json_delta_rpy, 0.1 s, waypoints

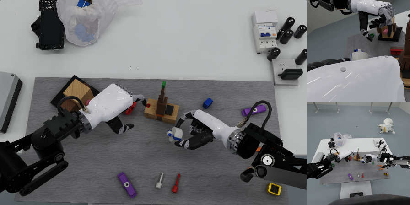R 359 -51 209, -9 95 -30, 95 -1 -32, 37, tips -56 110 186, -62 171 204, -63 120 151, -83 124 141, -103 129 132. L 420 54 183, -13 -68 -72, 80 -51 34, 59, tips 35 102 187, 37 193 197, 43 127 147, 64 131 139, 85 135 132. Camera 150 3 977, 36 1 -93, 2 -100 0

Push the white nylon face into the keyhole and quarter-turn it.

{"right": {"position": {"x": 11.0, "y": -39.7, "z": 0.0}, "rotation": {"roll": -8.0, "pitch": -10.6, "yaw": 1.6}, "grip": 0.00, "thumb": {"thumb_x": 0.0, "thumb_y": -0.2, "thumb_z": 0.1}, "middle": {"middle_x": 0.0, "middle_y": 0.0, "middle_z": -0.1}}, "left": {"position": {"x": 30.2, "y": -9.3, "z": -40.0}, "rotation": {"roll": 8.4, "pitch": 6.0, "yaw": 9.2}, "grip": 0.71, "thumb": {"thumb_x": 0.0, "thumb_y": 0.3, "thumb_z": 0.0}, "index": {"index_x": 0.1, "index_y": -0.4, "index_z": 0.1}, "middle": {"middle_x": 0.0, "middle_y": 0.0, "middle_z": -0.1}}}
